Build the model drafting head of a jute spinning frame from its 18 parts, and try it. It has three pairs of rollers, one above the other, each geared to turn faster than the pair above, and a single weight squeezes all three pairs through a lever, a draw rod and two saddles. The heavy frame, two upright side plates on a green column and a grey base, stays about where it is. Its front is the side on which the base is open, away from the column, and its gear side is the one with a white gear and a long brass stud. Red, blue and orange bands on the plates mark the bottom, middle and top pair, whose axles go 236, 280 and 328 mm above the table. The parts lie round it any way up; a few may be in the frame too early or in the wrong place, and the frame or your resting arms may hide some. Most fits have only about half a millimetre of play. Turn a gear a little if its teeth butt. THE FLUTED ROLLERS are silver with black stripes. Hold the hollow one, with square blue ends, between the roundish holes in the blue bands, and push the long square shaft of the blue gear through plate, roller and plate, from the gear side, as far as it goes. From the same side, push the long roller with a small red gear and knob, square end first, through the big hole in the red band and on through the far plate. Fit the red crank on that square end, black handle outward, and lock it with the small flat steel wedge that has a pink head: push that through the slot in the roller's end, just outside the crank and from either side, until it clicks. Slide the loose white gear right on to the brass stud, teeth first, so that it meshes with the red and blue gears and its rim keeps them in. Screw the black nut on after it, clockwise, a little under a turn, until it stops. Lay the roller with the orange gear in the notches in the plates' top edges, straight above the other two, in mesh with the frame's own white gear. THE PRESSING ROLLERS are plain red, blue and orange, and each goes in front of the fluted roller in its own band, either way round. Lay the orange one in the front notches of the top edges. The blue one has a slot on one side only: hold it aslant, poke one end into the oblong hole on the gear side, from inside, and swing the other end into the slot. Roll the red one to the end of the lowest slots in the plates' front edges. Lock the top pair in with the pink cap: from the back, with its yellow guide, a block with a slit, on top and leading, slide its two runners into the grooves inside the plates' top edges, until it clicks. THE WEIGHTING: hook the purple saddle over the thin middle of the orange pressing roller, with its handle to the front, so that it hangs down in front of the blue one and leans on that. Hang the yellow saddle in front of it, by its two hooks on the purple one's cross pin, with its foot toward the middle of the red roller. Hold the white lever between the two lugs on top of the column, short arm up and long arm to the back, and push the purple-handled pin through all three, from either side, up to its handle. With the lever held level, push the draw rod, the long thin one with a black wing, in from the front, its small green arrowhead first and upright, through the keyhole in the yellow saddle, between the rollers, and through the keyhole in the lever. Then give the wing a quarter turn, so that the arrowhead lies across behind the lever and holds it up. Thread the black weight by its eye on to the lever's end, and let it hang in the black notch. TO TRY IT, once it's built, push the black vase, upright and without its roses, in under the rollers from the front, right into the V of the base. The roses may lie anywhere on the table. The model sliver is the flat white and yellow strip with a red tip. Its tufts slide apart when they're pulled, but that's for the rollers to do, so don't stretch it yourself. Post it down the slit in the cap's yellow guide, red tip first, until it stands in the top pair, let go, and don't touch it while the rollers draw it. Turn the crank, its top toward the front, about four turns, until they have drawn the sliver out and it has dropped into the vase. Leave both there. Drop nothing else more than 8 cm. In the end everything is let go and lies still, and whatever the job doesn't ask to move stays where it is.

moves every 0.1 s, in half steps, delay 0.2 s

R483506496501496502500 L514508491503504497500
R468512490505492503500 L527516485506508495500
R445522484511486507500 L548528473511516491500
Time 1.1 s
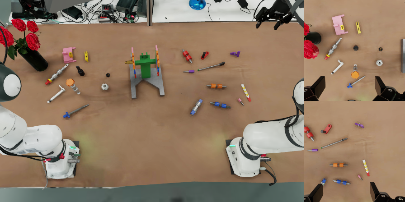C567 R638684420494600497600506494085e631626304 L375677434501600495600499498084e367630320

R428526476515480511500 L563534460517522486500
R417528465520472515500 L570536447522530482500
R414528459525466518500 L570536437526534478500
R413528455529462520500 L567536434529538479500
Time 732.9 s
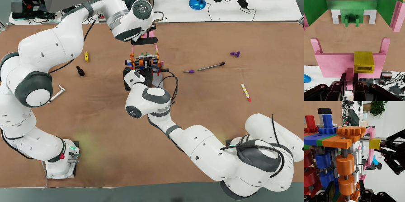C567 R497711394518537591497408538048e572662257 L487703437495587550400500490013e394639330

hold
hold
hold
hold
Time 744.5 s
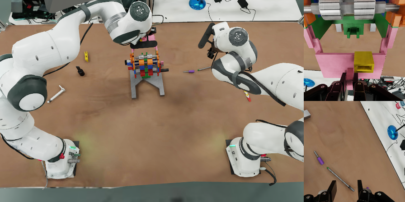C567 R585718423502585553546452575042e618627282 L488703429499589546400502493013e392637326

R557550541475502498500
R544544531477500498500
R544548534475500498500
R547550534475500498500
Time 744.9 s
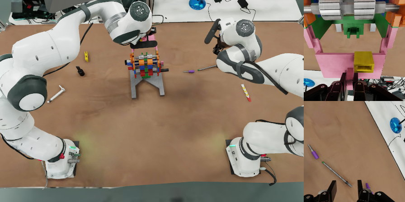C567 R595721429503588547548457577042e620626291 L488703429499589546400502493013e392637326

R553552539472502497500
R540544529476500499500
R542548532476500496500
R545550535476500496500
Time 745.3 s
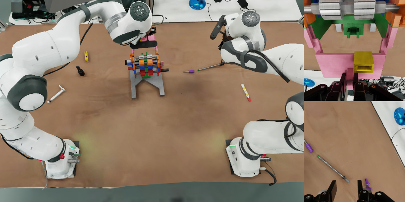C567 R604725435504592540549464579042e623626300 L488703429499589546400502493013e392637326

R556554539475500495500
R542546532478498495500
R548550536479498494500
R552554537478498492500
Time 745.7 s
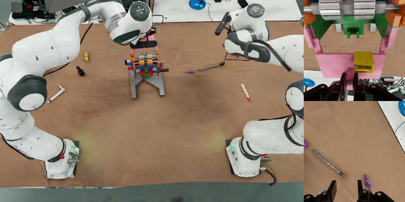C567 R612729440504595532551470581042e626627309 L488703429499589546400502493013e392637326

R560558541475498492500
R547550531478498492500
R548554536478498492500
R551556536477498491500
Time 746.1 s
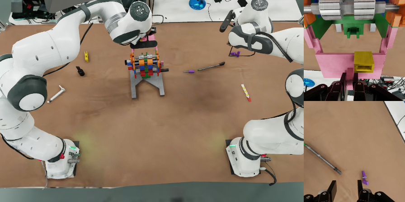C567 R621734446505597526551476582042e630630318 L488703429499589546400502493013e392637326

R558560538474496491500
R544552531478496492500
R548558533477496491500
R551564533474498491500
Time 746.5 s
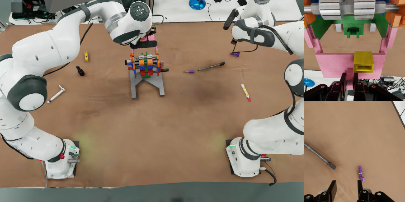C567 R629739452507598518551481584042e634634328 L488703429499589546400502493013e392637326

R558568535471498487500e517562595
R543558529475498489500e511554579
R541566531475496489500
R539572528474496488500
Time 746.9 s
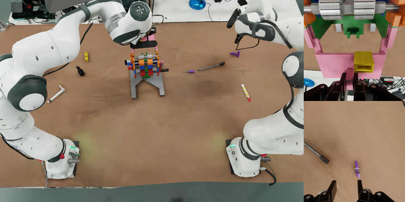C567 R639745457509599509552487585042e637640338 L488703429498589546400502492013e392637326

R543576527473496486500
R534566522477496488500
R527566517480496488500
R519562510481496490500
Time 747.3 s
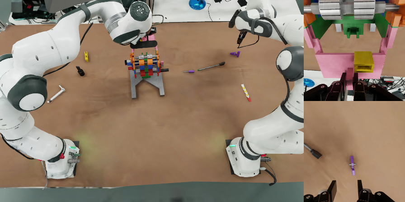C567 R646753461513599500551493586042e639647347 L488703429498589546400502492013e392637326

R517558504481496490500
R514552501484496490500
R509542498487496490500
R506540495487496490500
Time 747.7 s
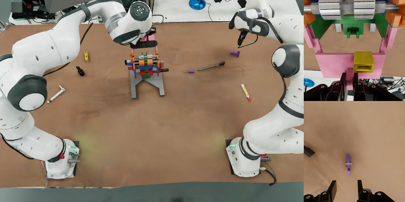C567 R649759463514599496551497586042e640653352 L488703429498589546400502492013e392637326

R502536490488496492500
R501536489488496492500
R501536489488496492500
R503538487488496492500
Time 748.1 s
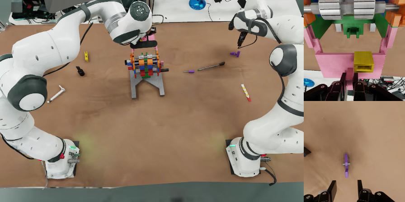C567 R650762464515599494551498586042e641655355 L488703429498589546400502492013e392637326

R501538489488496492500
R501532489490496491500
R498526488490496491500
R497522490491496492500
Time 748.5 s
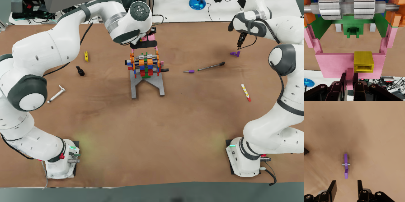C567 R651765464515599493551498586042e641657356 L488703429498589546400502492013e392637326

R495520488491496492500
R497518487491496492500
R497520487491496492500
R497520487491496492500
R497520487491496492500
R497520487491496492500
R497520487491498492500
R495518491493498495500
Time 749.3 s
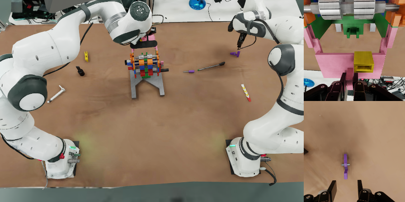C567 R651765463517598492550499587042e641657356 L488703429498589546400502492013e392637326

R496512495
R497506497
R500504497
R500504497
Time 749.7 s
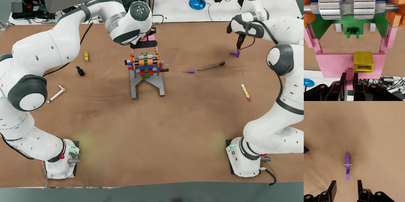C567 R651767463518598490549500587042e640658357 L488703429498589546400502492013e392637326

R499504496
R499504496
R499504496
R499504496
R499504496
R497504497
R496504498
R497502500
hold
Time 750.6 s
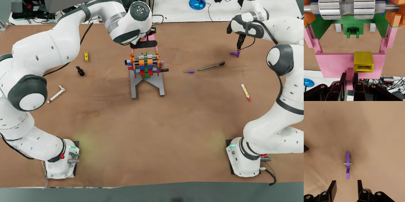C567 R651768462519598489548500587042e640658357 L488703429498589546400502492013e392637326

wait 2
L504506492497500500490
L503510482
L505512475
L504514468
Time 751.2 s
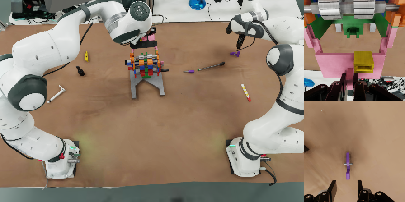C567 R651768462519598489549500587042e640659357 L488703429498589546400502492013e392637326

L505516459496500501490
L506518454
L505518449
L505518444
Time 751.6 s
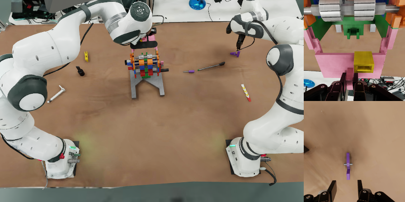C567 R651768462519598489549500587042e640659357 L488703429498589546400502493013e392637326

L505518446
L505514446
L505514441
L506514438
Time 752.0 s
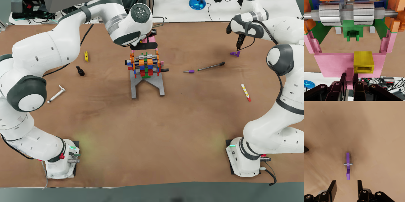C567 R651768462519598489549500587042e640659357 L488704427498589546400501494013e392636325

L506514432
L506514438
L505516444496496498490
L504516452496496498490
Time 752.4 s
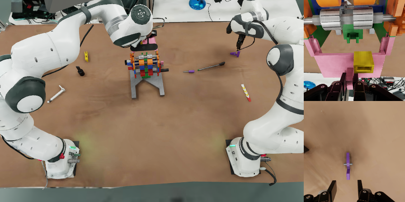C567 R651768462519598489549500587042e640659357 L489703425498589546400501495013e391636324

L504516455495494497490
L504516458495494497490
L504516458495494497490
L504516458495494497490
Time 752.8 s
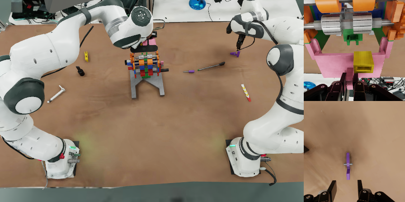C567 R651768462519598489549500587042e640659357 L489703424498589546400500495013e391635323

L504516458495494497490
L504516461495496497490
L503516466
L504516476
L503516482
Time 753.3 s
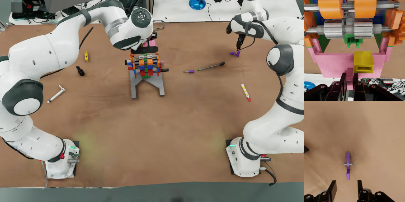C567 R651768462519598489549500587042e640659357 L489703421498589546400501493013e391635322

L504516486
L503516487
L503516487
L503516487
L504516486
L504516486
L503516487
L503516487
L503516487
L503516487
L503516479
L504518473
L504518468
L505516465
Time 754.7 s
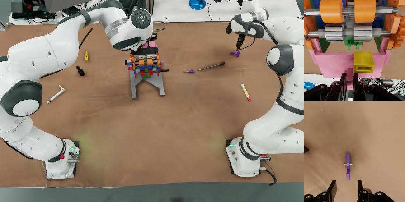C567 R651768462519598489549500587042e640659357 L489703420498589545400502493013e390634321

L505516465
L505516465
L504516468
L504516468
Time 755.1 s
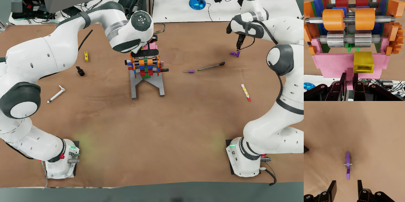C567 R651768462519598489549500587042e640659357 L489703417498589545400502493013e390633319

L504516468
L504516468
L504516468
L504516468
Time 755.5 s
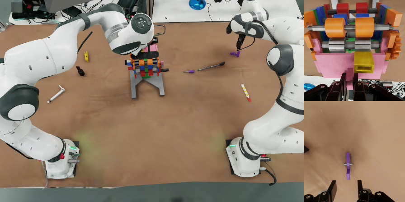C567 R651768462519598489549500587042e640659357 L489703414498589545400502493013e389633318

L504516473
L503516479
L503516485
L503516487
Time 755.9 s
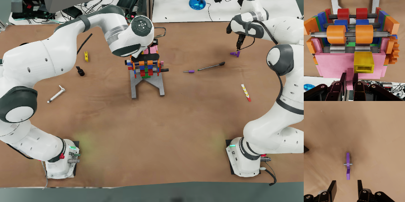C567 R651768462519598489549500587042e640659357 L490703411499589545400502493013e389632316

L504516489
L502516490
L502514490
L502514490
L502516490
L502516490
L502514490
L502516490
L502514490
L503516485
L504516476
L504516473
L504516468
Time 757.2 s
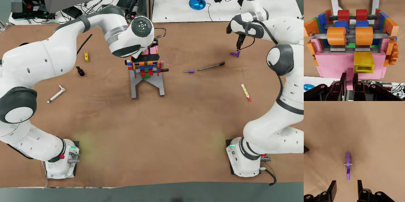C567 R651768462519598489549500587042e640659357 L490703411499589545400502493013e389632316

L504516468
L503516472
L502516477
L503516482
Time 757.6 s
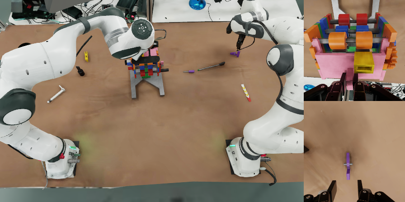C567 R651768462519598489549500587042e640659357 L490703408499589545400502493013e388631314

L503516482
L503516482
L503516482
L503516482
L503516482
L503516482
L503516482
L503516482
L503516482
L503516482
L503516482
L503516482
L501508492
L500500500500500500490
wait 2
L500500500500500500516
L500500500500500500516
L500500500500500500516
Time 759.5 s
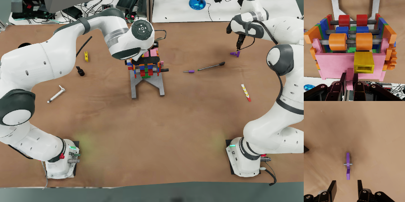C567 R651768462519598489549500587042e640659357 L490703408499589545400502493013e388631314

L501494504502500499508
L499492508
L499492508
L499492508
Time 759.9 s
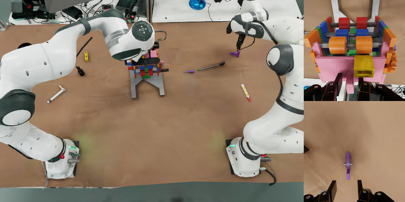C567 R651768462519598489549500587042e640659357 L490704407499590544400502493029e388631314

L499492508
L499492508
L499492508
L499492508
L499492508
L498492507
L498494507
L497494505
L497494505
L497494505
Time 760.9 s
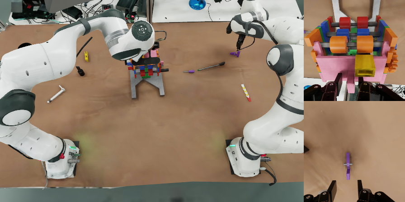C567 R651768462519598489549500587042e640659357 L490704407499589545400503493029e388631314

L497494505
L497494505
L497494505
L498494504
L497494503
L498496501
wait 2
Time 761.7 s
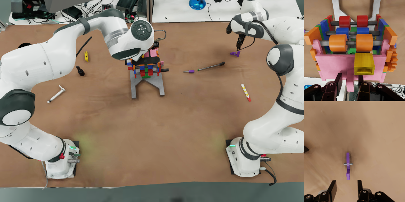C567 R651768462519598489549500587042e640659358 L490704407499589545400503492029e388631314

hold
R505522496498502501500
R511542494497504503500
R510540497
R512548498
R511546501500504503500
R510542502
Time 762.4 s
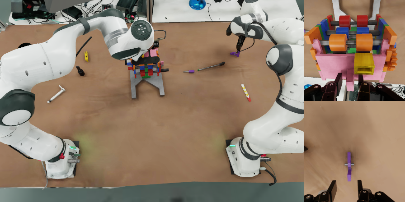C567 R652773461519597487550502587042e641661359 L490704408499589545400503492029e388631314

R510536502
R508530504
R505524503
R505520503
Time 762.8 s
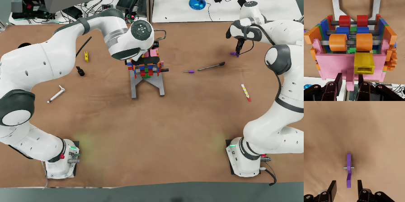C567 R653779460518597486550503586042e642663360 L490704408499589545400503492029e388631314

R505520503
R507520502
R507520502
R507516502
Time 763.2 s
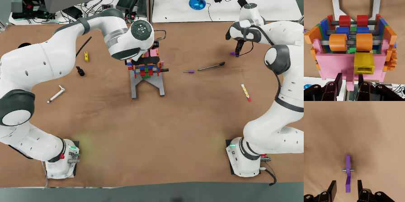C567 R654782460517597486550503586042e642664361 L490704408499589545400503492029e388631314

R505510503
R505504503
R505502503
R504500505
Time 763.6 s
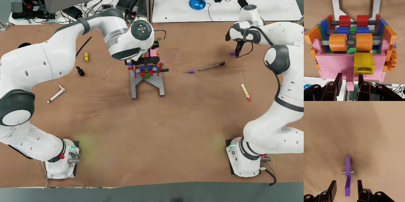C567 R654783460517597486550503586042e642665361 L490704408499589545400503492029e388631314

R504500505
R504500505
R504500505
R504500505
R504502502
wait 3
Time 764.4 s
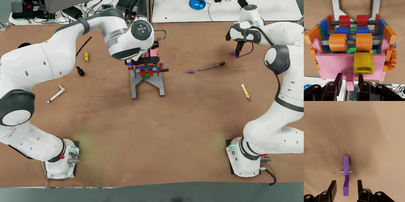C567 R655783460517598487550503586042e642665361 L490704408499589545400503493029e388631314

R496502498
R496500498
hold
hold
hold
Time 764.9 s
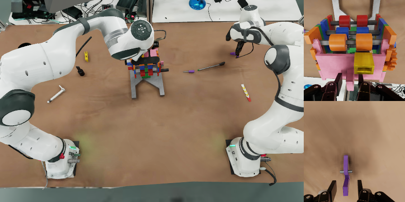C567 R655784460517598487551502586042e643665361 L490704408499589545400503493029e388631314

hold
R497500500500502500460
R499500498500502500460
R500500500500502500460
R500500500500502500474
R500500500500500500489
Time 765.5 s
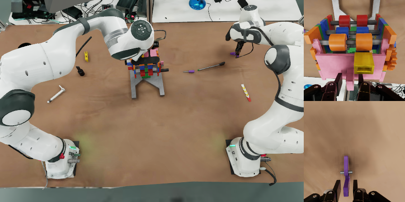C567 R654784460517598487552502586012e643665361 L490703408499589545400503493029e388631314

R500500500500500500492
R500500500498500501492
R500500500498500501492
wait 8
R500486500 L501488494
R500472500 L501476489
R500456500 L500464482
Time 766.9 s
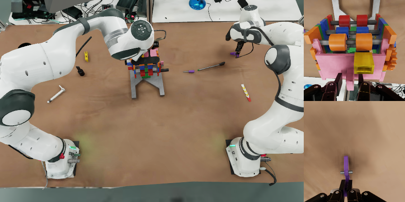C567 R654784460517598487552502585009e643665361 L490703408499589545400503493029e388631314

R500444500 L501454479
R494428492503494497492 L501448476
R488416486505488493492 L503446472
R469402469508480488492 L497438469493488495522
